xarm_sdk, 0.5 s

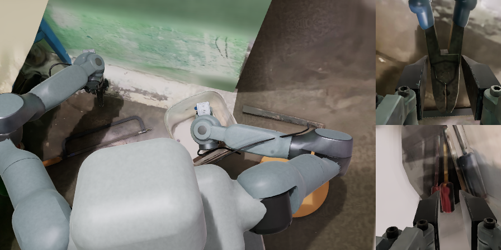R 277 -194 138, 17 -14 -97, -7 -99 13, 18. L 524 212 95, 5 13 -99, -1 -99 -13, 28. Camera 20 -57 1451, 22 -4 -97, -19 -98 0
right.set_servo_cartesian([277.2, -194.4, 137.6, 172.2, -10.5, -2.7])
right.set_gripper_position(149)
left.set_servo_cartesian([523.6, 211.5, 95.2, -172.7, -2.9, -0.9])
left.set_gripper_position(237)

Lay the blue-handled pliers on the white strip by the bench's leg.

right.set_servo_cartesian([280.4, -199.8, 103.5, 170.6, -9.9, -3.3])
right.set_gripper_position(139)
left.set_servo_cartesian([540.5, 251.8, 54.6, -173.0, -3.7, 1.1])
left.set_gripper_position(0)
